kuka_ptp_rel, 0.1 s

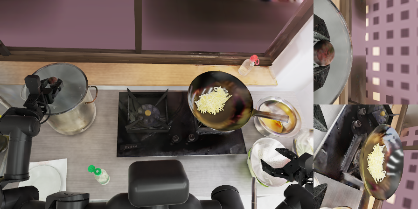R joints 18 -21 -67 -110 6 27 96, 269 -551 332, 71 39 -58, 49 -87 1, 95. L joints -18 52 5 -98 55 48 5, 632 466 380, 90 -1 -44, -1 -100 0, 46. Camera 0 37 1347, 46 -7 -89, -3 -100 7

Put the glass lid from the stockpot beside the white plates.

L: PTP_REL {A1 2.01, A2 1.14, A3 3.33, A4 -2.77, A5 2.70, A6 2.06, A7 0.99}
L: GRIP(1.1)
